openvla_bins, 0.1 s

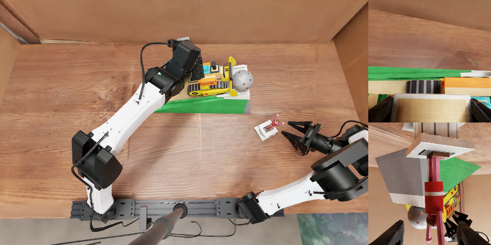R 384 21 767, -72 -42 55, -63 73 -27, 42. L 22 -200 730, 26 -44 86, 95 -6 -31, 63. Camera 850, 0 -33 -95

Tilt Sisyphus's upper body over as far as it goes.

128 128 128 128 128 128 127 126 128 130 127 126 127 63
